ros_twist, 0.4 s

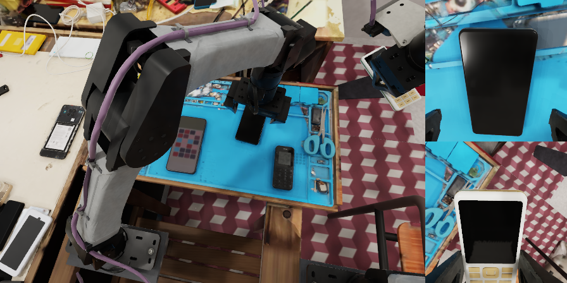R 357 -236 215, 32 -6 -94, 54 -80 24, 43. L 346 -12 52, 0 7 -100, -16 -98 -7, 89. Camera 51 -2 560, 37 14 -92, 17 -98 -8

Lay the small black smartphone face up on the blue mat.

right_twist: {linear: {x: -0.001, y: 0.000, z: -0.004}, angular: {x: -0.01, y: 0.02, z: 0.01}}
right_gripper: {position: 0.030}
left_twist: {linear: {x: 0.001, y: 0.003, z: -0.040}, angular: {x: -0.04, y: 0.00, z: -0.01}}
left_gripper: {position: 0.090}
